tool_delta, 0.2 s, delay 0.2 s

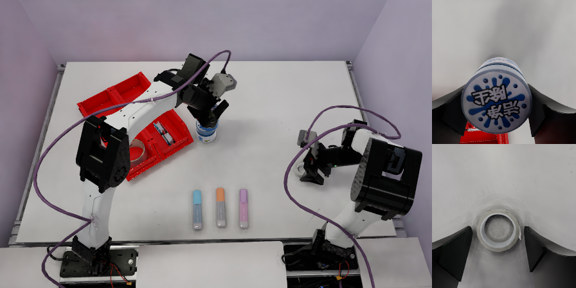R 286 932 456, -69 69 20, 28 1 96, 64. L -18 843 596, 50 82 30, 53 -1 -85, 66. Camera 953, 1 86 51, 100 -1 0

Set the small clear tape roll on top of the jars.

R500500500500500500443 L502499498500501500459
